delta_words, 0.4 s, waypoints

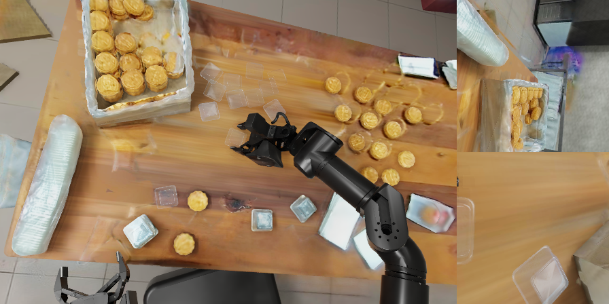R 210 933 249, -61 77 20, 31 0 95, 73. L -169 716 -89, -22 25 94, 97 -2 24, 105. Camera 948, 19 96 20, 98 -19 0

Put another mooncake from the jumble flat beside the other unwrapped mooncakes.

R right 9 up 22 near 3 tipaway 0 open 1
